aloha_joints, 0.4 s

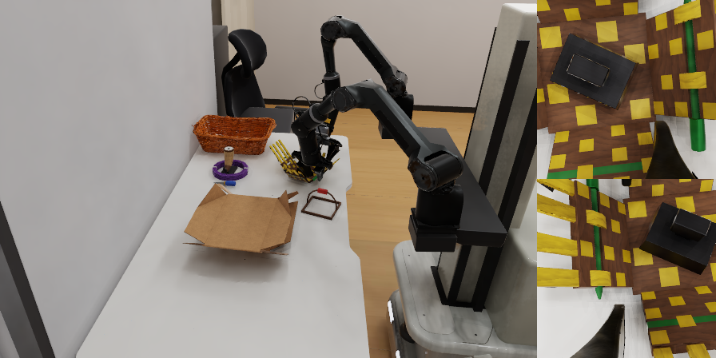R joints -12 134 -31 -60 -38 -17, 264 -250 39, 27 47 -84, 86 -51 0, 95. L joints -50 151 -107 -24 45 84, 260 -123 41, -17 -29 -94, -86 51 0, 38. Camera 276 1183 758, 9 -87 -49, -99 -11 0
[-0.869, 2.630, -1.864, -0.416, 0.793, 1.465, 0.38, -0.213, 2.331, -0.544, -1.049, -0.665, -0.304, 0.96]

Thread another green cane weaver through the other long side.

[-0.836, 2.580, -1.819, -0.407, 0.813, 1.480, 1.00, -0.226, 2.246, -0.518, -1.121, -0.624, -0.236, 1.00]
